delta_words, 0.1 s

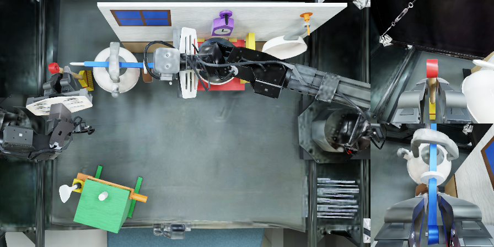R -50 666 156, -75 65 12, 0 -18 98, 13. L -298 704 152, -9 49 87, 98 -11 16, 11. Camera 868, 2 100 2, 100 -2 0

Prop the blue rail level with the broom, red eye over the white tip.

R close 13 L right 12 near 2 tipnear 1 cw 4 tipleft 4 close 11
